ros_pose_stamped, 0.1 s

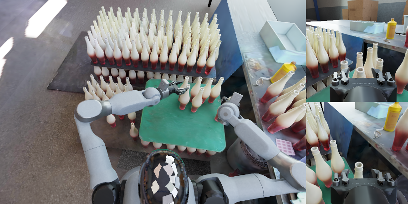R 524 -475 600, 66 -45 -60, -56 -83 0, 60. L 645 -198 604, 56 -76 -34, -81 -59 0, 61. Camera -83 37 1473, 56 -2 -83, -1 -100 2
right_pose: {position: {x: 0.5243, y: -0.4751, z: 0.5999}, orientation: {x: 0.856, y: -0.261, z: 0.427, w: 0.133}}
right_gripper: {position: 0.0603}
left_pose: {position: {x: 0.6445, y: -0.1984, z: 0.6041}, orientation: {x: 0.731, y: -0.371, z: 0.511, w: 0.259}}
left_gripper: {position: 0.0614}

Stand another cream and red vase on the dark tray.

right_pose: {position: {x: 0.5398, y: -0.4852, z: 0.5811}, orientation: {x: 0.856, y: -0.263, z: 0.425, w: 0.135}}
right_gripper: {position: 0.0609}
left_pose: {position: {x: 0.6533, y: -0.2141, z: 0.5852}, orientation: {x: 0.731, y: -0.371, z: 0.511, w: 0.259}}
left_gripper: {position: 0.0615}
